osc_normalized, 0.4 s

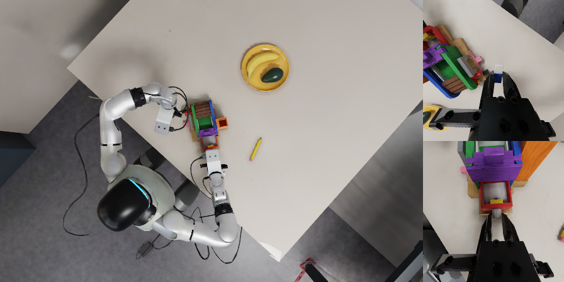R 267 -65 42, 41 58 -70, 81 -58 -1, 18. L 256 152 116, -22 -10 -97, -45 89 1, 16. Camera 266 -65 1327, 3 3 -100, 71 -70 0

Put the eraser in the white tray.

[0.000, 0.000, 0.000, 0.000, 0.000, 0.000, 1.00, 0.148, -0.237, 0.108, 0.010, -0.013, 0.221, 1.00]
